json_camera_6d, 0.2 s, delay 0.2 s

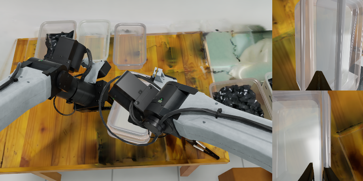R 37 61 645, -2 7 100, 95 30 -1, 13. L -65 40 676, 63 32 71, 78 -15 -61, 0. Camera 707, -2 -46 -89
{"right": {"position": [0.037, 0.061, 0.645], "rotation": [0.297, -0.952, 0.074, 0.955, 0.297, -0.007], "gripper": 0.013}, "left": {"position": [-0.065, 0.040, 0.676], "rotation": [0.087, -0.934, 0.347, 0.776, -0.155, -0.612], "gripper": 0.000}}

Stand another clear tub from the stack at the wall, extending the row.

{"right": {"position": [0.034, 0.054, 0.635], "rotation": [0.298, -0.951, 0.082, 0.954, 0.298, -0.007], "gripper": 0.000}, "left": {"position": [-0.064, 0.040, 0.675], "rotation": [0.087, -0.933, 0.349, 0.772, -0.159, -0.616], "gripper": 0.000}}
